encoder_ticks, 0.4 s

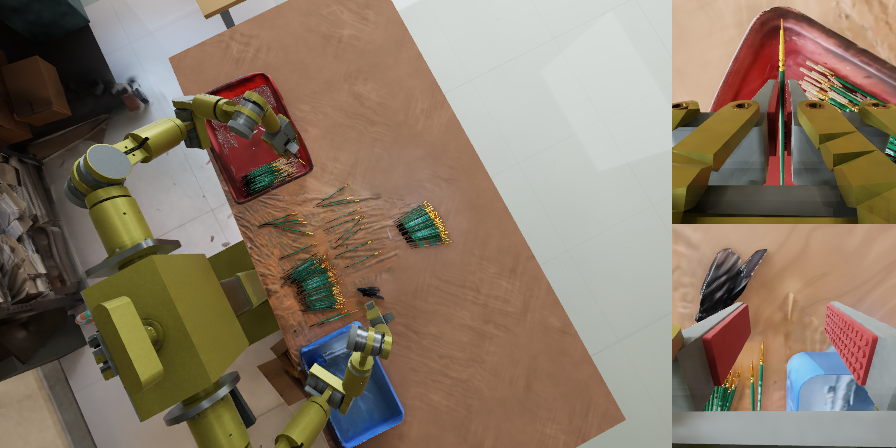R joints -60 91 -129 107 20 -127 -130, 446 -288 85, 6 0 -100, -1 -100 0, 53. L joints -123 -65 127 -115 -49 110 11, 451 343 111, 9 -18 -98, -90 -43 0, 3. Camera 426 -26 1287, 4 7 -100, 89 -46 0
1366,3084,576,3269,2278,599,565,53,647,1309,3497,737,1495,3300,2169,3

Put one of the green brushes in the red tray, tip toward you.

1362,3105,542,3249,2247,629,586,48,652,1357,3477,734,1429,3292,2345,0
